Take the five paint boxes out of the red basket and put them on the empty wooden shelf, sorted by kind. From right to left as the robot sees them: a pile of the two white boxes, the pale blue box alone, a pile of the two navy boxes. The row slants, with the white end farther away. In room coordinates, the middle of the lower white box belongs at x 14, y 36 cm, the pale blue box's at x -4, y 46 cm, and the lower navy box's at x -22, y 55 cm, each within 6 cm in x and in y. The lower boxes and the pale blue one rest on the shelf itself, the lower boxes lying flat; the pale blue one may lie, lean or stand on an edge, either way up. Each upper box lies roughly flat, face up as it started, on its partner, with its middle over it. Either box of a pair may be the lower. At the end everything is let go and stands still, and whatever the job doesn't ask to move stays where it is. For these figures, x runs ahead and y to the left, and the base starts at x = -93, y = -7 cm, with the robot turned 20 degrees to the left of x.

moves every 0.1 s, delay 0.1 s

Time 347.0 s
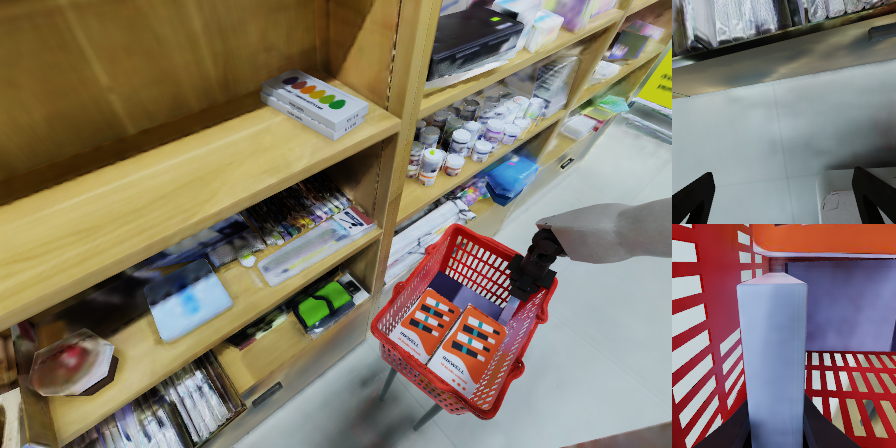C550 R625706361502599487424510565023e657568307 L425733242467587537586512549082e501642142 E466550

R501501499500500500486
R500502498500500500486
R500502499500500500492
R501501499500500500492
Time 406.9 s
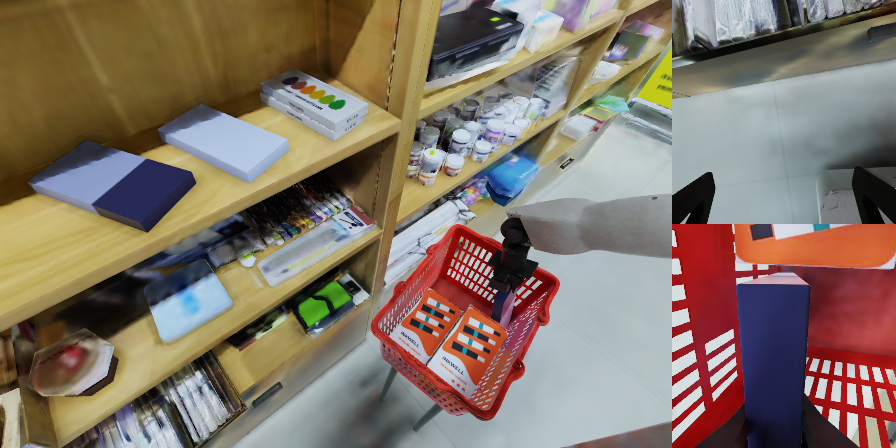C550 R618706363518595474428530562023e651579311 L425733242467587537586512549082e501642141 E466550

R499502500500500500492
R498502500
R499502500
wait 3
R499493502
R499486505
R499463508502500502490
R501464509503500502490
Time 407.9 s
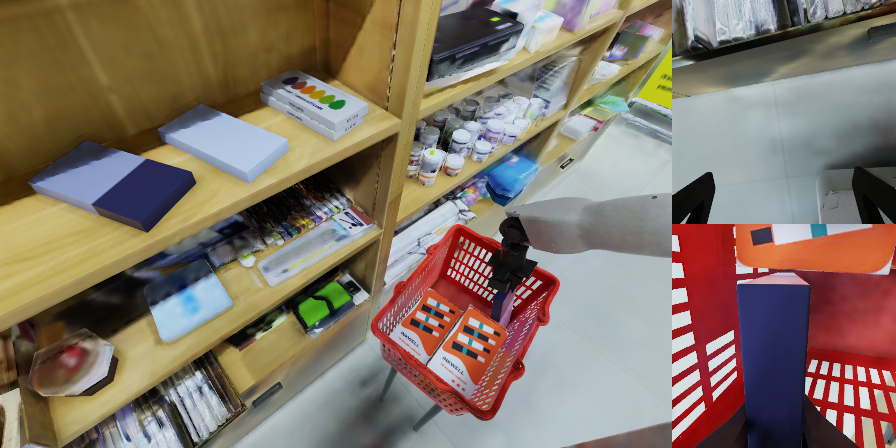C550 R616702363517595474427530561023e652576311 L425733242467587537586512549082e501642141 E466550

R505451513504500503490
R505466509503501502490
R503460504503501503490
R503459504504500504490
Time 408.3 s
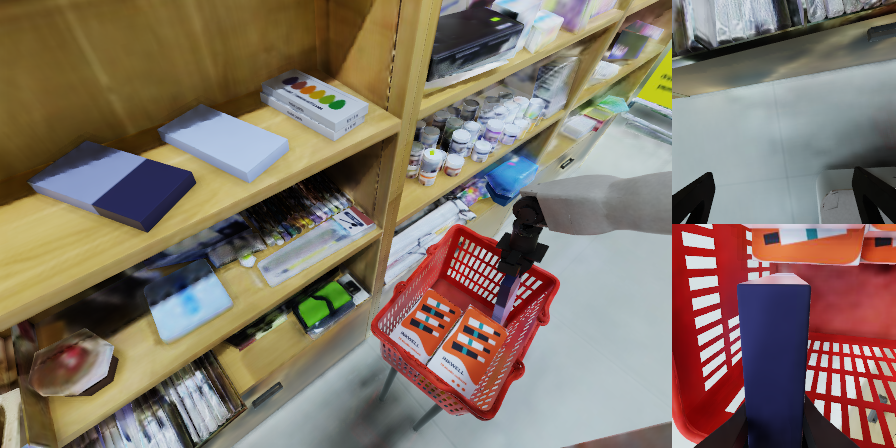C550 R617687367513597478426524563023e657562309 L425733242467587537586512549082e501642141 E466550

R502449502505500506490
R505449505505500505490
R506447506506500505490
R503447504507500506490
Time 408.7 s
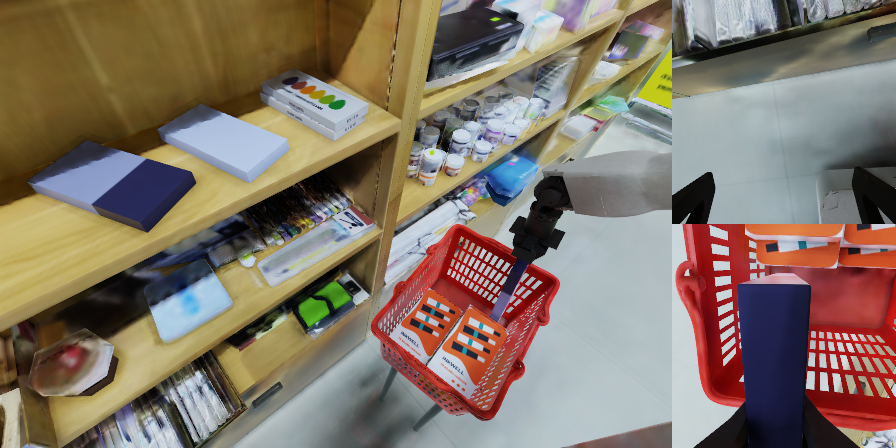C550 R617669367505599484424514564023e661546305 L425733242467587537586512549082e501642141 E466550

R502445502507500507490
R504445501507500507490
R473450497498502513490e500465490
R442454492488503519490e497489501
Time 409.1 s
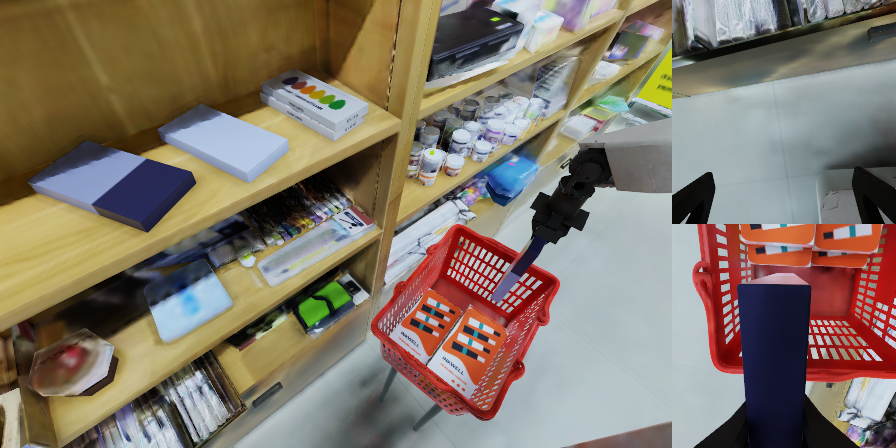C550 R614648367492599489425501566023e663532300 L425733243467587537586512549082e501642141 E466550

R422461488485503523490
R422469481483502522490
R423467482484502522490
R420462487485503523490
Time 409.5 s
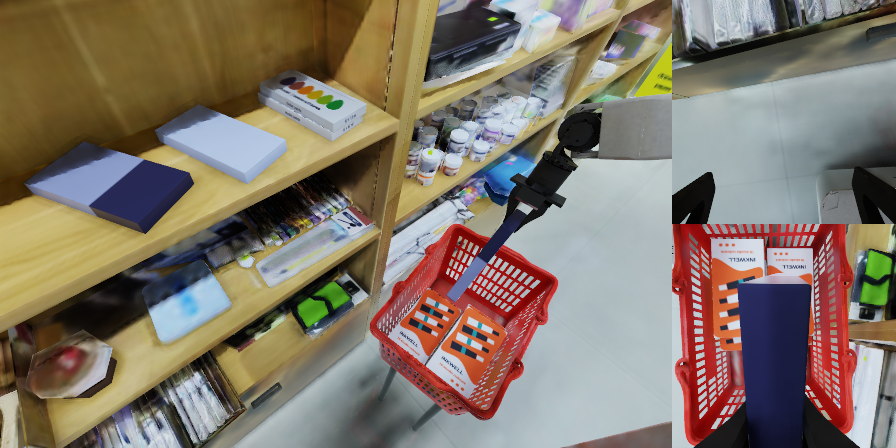C550 R583634361462587468429495570023e662534303 L425733242467587537586512549082e501642141 E466550

R420458487485504523490
R423459484484505522490
R424459481482505523490
R424456480481505524490
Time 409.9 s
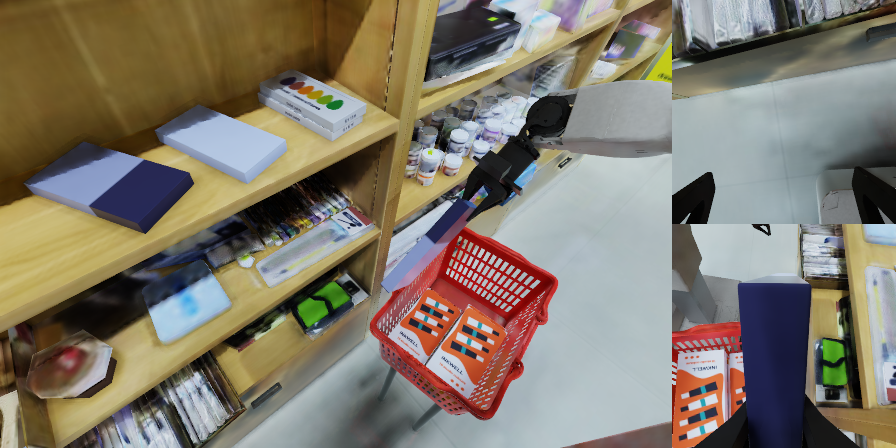C550 R552617355435562455438491578023e659545308 L425733242467587537586512549082e501642141 E466550

R425454479480506524490
R427452477478507524490
R429449475475508524490
R431447475473508524490
